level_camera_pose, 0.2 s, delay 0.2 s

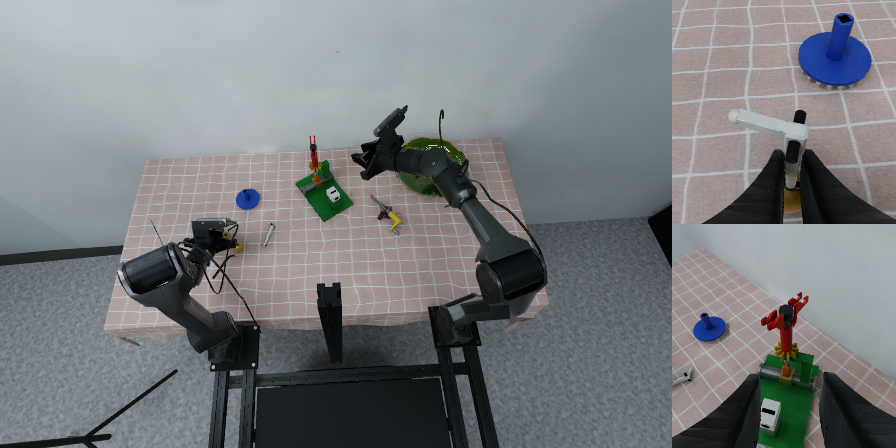R 50 707 565, -67 50 55, 64 0 77, 32. L -363 942 470, 3 60 80, 100 0 -4, 7. Camera 1011, -2 89 46, 100 2 0
R512677391433550555564500577032 L409735368503560580600500496007

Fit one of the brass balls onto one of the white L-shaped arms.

R512677391433550555564501577032 L409737367502560580600500497000
